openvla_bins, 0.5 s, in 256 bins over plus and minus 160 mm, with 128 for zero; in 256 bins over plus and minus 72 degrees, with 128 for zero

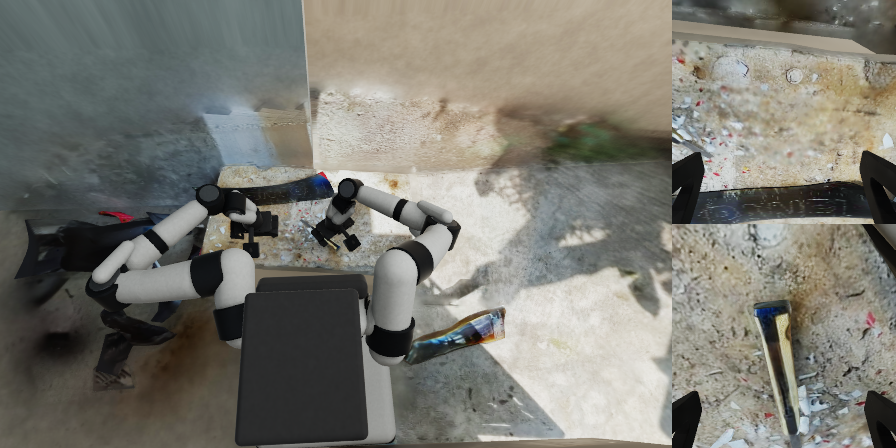R -16 40 1252, -9 46 88, -75 55 -37, 89. L -237 34 1114, -2 45 89, -100 5 -4, 89. Camera 1201, 1 -46 -89

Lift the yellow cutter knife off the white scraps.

127 132 133 129 130 118 252 128 128 128 128 128 128 253
